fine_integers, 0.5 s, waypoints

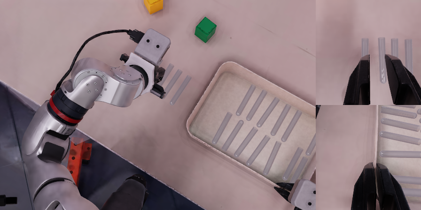R 246 -128 43, 5 76 -65, 99 4 13, 4. L 335 193 50, 58 -9 -81, -4 -100 8, 18. Camera 70 41 922, 22 13 -97, 49 -87 0
24555,-12775,4302,-16530,-18202,-8950,378,33542,19293,4972,29085,-283,9351,1843

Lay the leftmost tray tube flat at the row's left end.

24551,-12768,4306,-16521,-18209,-8955,0,31542,3680,6072,28579,748,11064,2364
